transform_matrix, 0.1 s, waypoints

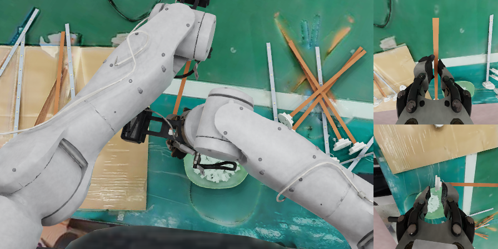R 403 57 105, 11 38 -92, 99 -10 7, 25. L 593 44 99, 30 -3 -95, -11 -99 0, 6. Camera 183 -2 1017, 26 4 -96, 14 -99 0
right matrix: 0.065 0.992 0.106 0.403 0.919 -0.101 0.381 0.057 0.389 0.073 -0.918 0.105; gripper: 0.025
left matrix: 0.947 -0.112 0.301 0.593 -0.107 -0.994 -0.033 0.044 0.303 -0.001 -0.953 0.099; gripper: 0.006

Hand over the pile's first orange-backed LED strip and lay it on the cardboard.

right matrix: 0.066 0.992 0.109 0.402 0.919 -0.103 0.381 0.040 0.389 0.075 -0.918 0.106
left matrix: 0.949 -0.102 0.299 0.595 -0.096 -0.995 -0.034 0.068 0.301 0.003 -0.954 0.101; gripper: 0.000
